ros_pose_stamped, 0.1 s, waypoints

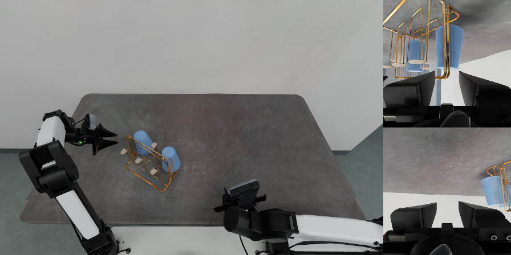R 163 -133 170, 82 20 -53, -23 97 1, 38. L 375 331 170, 28 -81 -52, 94 33 -1, 37. Camera -93 2 823, 63 1 -78, 1 -100 0
right_pose: {position: {x: 0.1629, y: -0.1325, z: 0.1705}, orientation: {x: -0.099, y: 0.869, z: 0.058, w: 0.481}}
right_gripper: {position: 0.0381}
left_pose: {position: {x: 0.3755, y: 0.3315, z: 0.1697}, orientation: {x: 0.505, y: 0.712, z: -0.285, w: 0.396}}
left_gripper: {position: 0.0374}

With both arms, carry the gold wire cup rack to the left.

finished: true
